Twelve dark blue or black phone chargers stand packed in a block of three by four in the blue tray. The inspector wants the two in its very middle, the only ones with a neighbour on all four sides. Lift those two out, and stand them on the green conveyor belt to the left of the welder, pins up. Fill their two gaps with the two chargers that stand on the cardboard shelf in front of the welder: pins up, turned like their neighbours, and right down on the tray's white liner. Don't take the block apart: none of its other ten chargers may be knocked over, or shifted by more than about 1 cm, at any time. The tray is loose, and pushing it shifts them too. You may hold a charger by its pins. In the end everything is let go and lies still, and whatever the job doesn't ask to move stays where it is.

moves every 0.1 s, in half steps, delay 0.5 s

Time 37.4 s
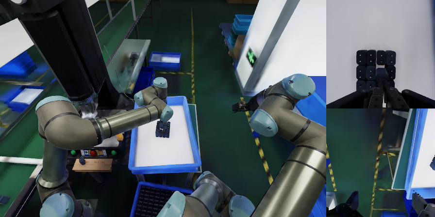C548 R593642370499588548400498501088 L494710409500600496401501511004

L399410468501534498496
L386404461502538499496
L376404452502540499496
L368406443502544501496
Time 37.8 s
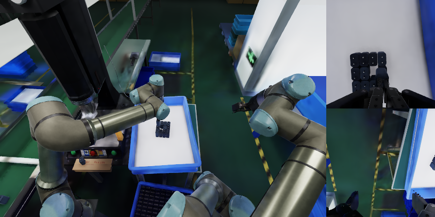C548 R593642370499588548400498501088 L488703408500600497402501519004

L363410433500546500496
L359416426500548500496
L359424418501548498496
L362434412502548499496
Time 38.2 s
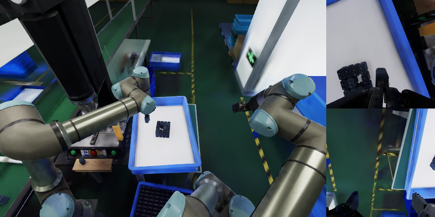C548 R593642370499588548400498501088 L469687402501600497408502540004

L365444409502546499496
L372456407502544501496
L380466407500542500496
L392474410500540500496
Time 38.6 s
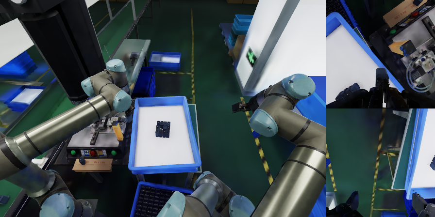C548 R593642370499588548400498501088 L444670390500600498424502565004

L403482415501538498496
L416488421502534501496
L429496433502528501496
L444498445500522500496
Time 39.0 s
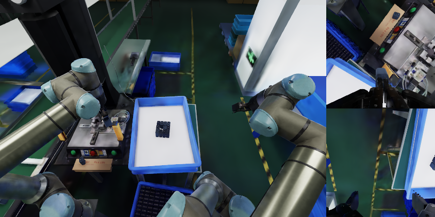C548 R593642370499588548400498501088 L419660373500600499446501584004

L459502460500516500496
L476500473500510500496
L491502489
hold
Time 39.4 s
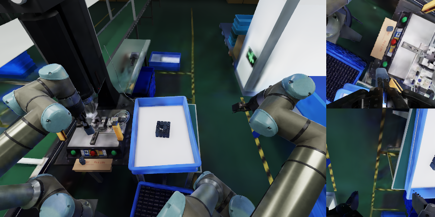C548 R593642370499588548400498501088 L400656356500600500470500595004

hold
hold
hold
hold
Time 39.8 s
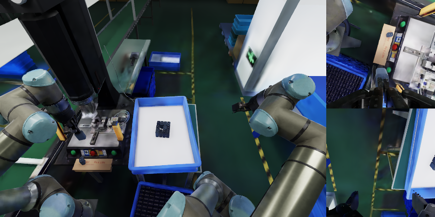C548 R593642370499588548400498501088 L395656351500600500477500597004

hold
L497502503
L489510511500496500496
L474520526500488500496
L458530540500480500496
L440540554500474500496
L420550559498468499496
L398560561498462499496
L374570557500458500496
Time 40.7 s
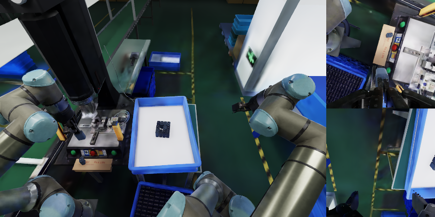C548 R593642370499588548400498501088 L393658353500600500474500597004

L352580549500456500496
L331588533500454500496
L314594513500450500496
L302600489500450500496
